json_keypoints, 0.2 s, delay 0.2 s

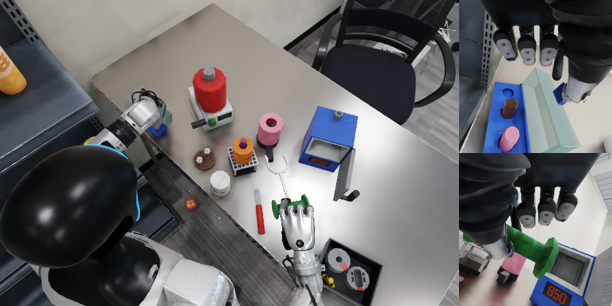R 235 -265 94, 65 34 -68, -61 -32 -73, 20, tips 13 -88 135, 13 -122 134, 15 -88 86, 26 -92 78, 38 -100 70. L 449 173 65, 51 -38 -77, 45 88 -14, 26, tips 5 84 130, 6 127 130, 11 95 81, 26 99 78, 41 102 69. Camera 1 -184 781, 43 13 -89, 28 -96 0
{"right": {"points": [157.3, -305.0, 176.0, 247.1, -258.5, 108.5, 223.1, -271.0, 79.5], "thumb": [13.5, -88.0, 135.2], "index": [12.6, -121.8, 134.5], "middle": [14.9, -87.8, 85.6], "ring": [26.3, -92.4, 77.9], "little": [38.0, -100.1, 69.8]}, "left": {"points": [387.7, 219.0, 157.3, 459.2, 193.6, 61.5, 438.6, 152.8, 68.1], "thumb": [5.4, 84.1, 130.1], "index": [5.6, 126.8, 130.1], "middle": [11.1, 95.0, 81.1], "ring": [26.1, 99.1, 77.7], "little": [40.5, 102.4, 68.6]}}

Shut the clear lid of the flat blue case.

{"right": {"points": [157.3, -304.8, 175.9, 241.1, -261.3, 101.2, 229.0, -267.6, 86.6], "thumb": [13.2, -87.3, 135.6], "index": [12.8, -121.1, 134.2], "little": [38.0, -100.1, 69.7]}, "left": {"points": [395.5, 213.6, 145.5, 467.9, 189.5, 49.5, 445.5, 145.5, 56.7], "thumb": [5.4, 84.3, 130.1], "index": [5.7, 126.0, 129.8]}}
